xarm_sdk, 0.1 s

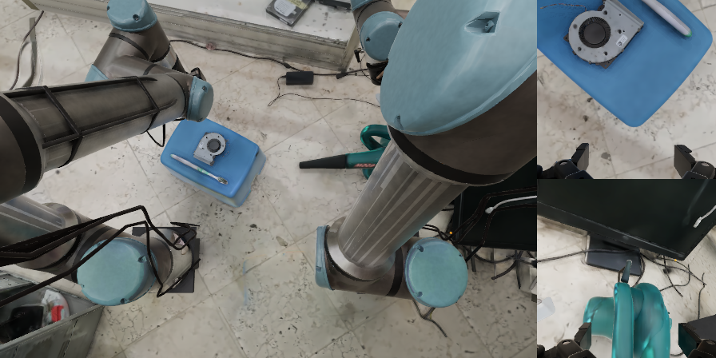R 375 -327 206, -55 -43 -71, -83 24 50, 87. L 435 250 187, -6 -1 -100, -23 97 0, 87. Camera 75 2 941, 17 2 -99, 0 -100 -2
right.set_servo_cartesian([375.4, -326.6, 205.6, 144.9, -29.2, -86.9])
right.set_gripper_position(848)
left.set_servo_cartesian([434.9, 250.0, 187.3, 179.9, -3.5, -166.7])
left.set_gripper_position(848)

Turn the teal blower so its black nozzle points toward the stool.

finish()
